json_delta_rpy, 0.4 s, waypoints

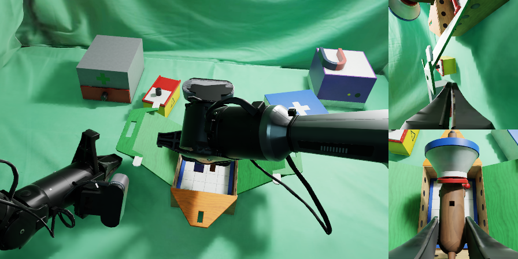R 292 17 126, 60 -2 -80, -5 -100 -1, 30. L 264 185 100, 85 -38 -37, -34 15 -93, 0. Camera -130 16 575, 72 5 -69, 10 -99 4

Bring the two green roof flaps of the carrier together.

{"right": {"position": {"x": 0.0, "y": 0.0, "z": -25.0}, "rotation": {"roll": 0.0, "pitch": 0.2, "yaw": 0.7}, "grip": 0.00}, "left": {"position": {"x": -0.1, "y": 1.1, "z": 0.0}, "rotation": {"roll": 0.0, "pitch": 0.0, "yaw": 0.2}}}
